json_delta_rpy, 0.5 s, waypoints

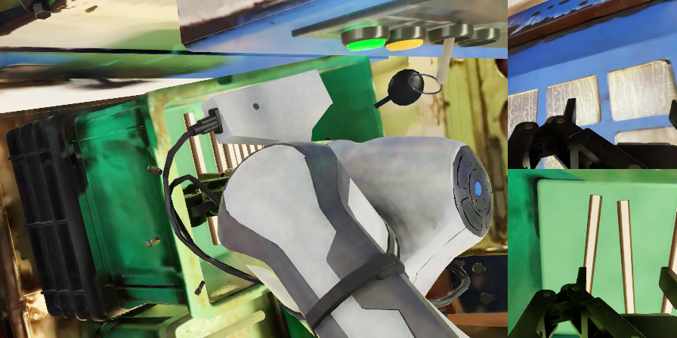R 497 -407 129, 5 6 -100, 54 -84 -2, 72. L 352 264 409, 49 -2 -87, 0 100 -3, 88. Camera 292 91 817, 28 -63 -73, 16 -71 68

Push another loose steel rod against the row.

{"right": {"position": {"x": -3.3, "y": 4.7, "z": 2.6}, "rotation": {"roll": -0.4, "pitch": -0.6, "yaw": -1.7}, "grip": 0.82}, "left": {"grip": 1.00}}
